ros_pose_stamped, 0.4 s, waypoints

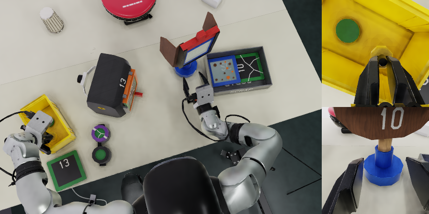R 352 -167 80, 100 3 -7, 3 -100 1, 50. L 297 329 59, 22 -22 -95, -71 -71 0, 9. Camera 81 20 955, 23 -7 -97, -28 -96 0
right_pose: {position: {x: 0.3524, y: -0.1674, z: 0.0804}, orientation: {x: -0.730, y: -0.017, z: -0.683, w: 0.006}}
right_gripper: {position: 0.0497}
left_pose: {position: {x: 0.2968, y: 0.3291, z: 0.0589}, orientation: {x: 0.912, y: -0.378, z: 0.144, w: 0.061}}
left_gripper: {position: 0.0094}

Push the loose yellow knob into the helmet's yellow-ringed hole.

right_pose: {position: {x: 0.3291, y: -0.1379, z: 0.0867}, orientation: {x: -0.779, y: -0.145, z: -0.609, w: 0.049}}
right_gripper: {position: 0.0284}
left_pose: {position: {x: 0.2986, y: 0.3221, z: 0.1111}, orientation: {x: 0.909, y: -0.384, z: 0.149, w: 0.067}}
left_gripper: {position: 0.0000}
